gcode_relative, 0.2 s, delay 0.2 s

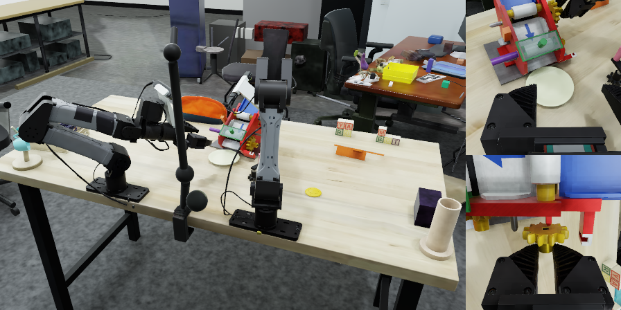R 441 -135 94, 51 13 -85, 85 -16 49, 18. L 227 50 134, 75 -59 -31, -62 -79 1, 93. Camera -879 -484 740, 81 31 -49, 36 -93 0

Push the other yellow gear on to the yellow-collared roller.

T1 G91 G1 X1.9 Y3.4 Z1.5 A0.4 B-0.7 C0.2 S0.0
T2 G91 G1 X0.0 Y0.0 Z0.0 A0.0 B0.0 C0.0 S93.4
